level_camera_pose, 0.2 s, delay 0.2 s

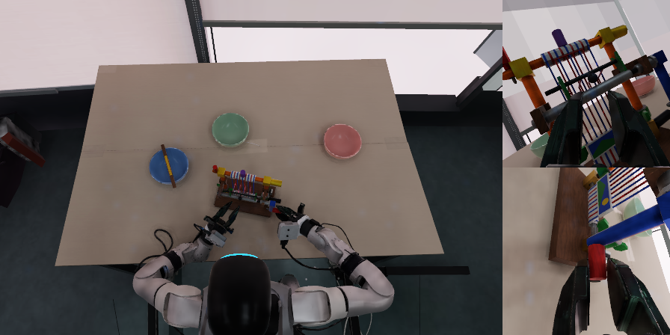R 87 1003 277, -69 43 58, 14 -71 69, 14. L -51 946 274, 62 -44 66, 78 45 -43, 21. Camera 1077, 0 92 39, 100 0 0
R522751319431543558514429569014 L487737318562456566578545457021

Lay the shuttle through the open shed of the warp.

R522751321432538563513422561000 L484739315562456565578545457022
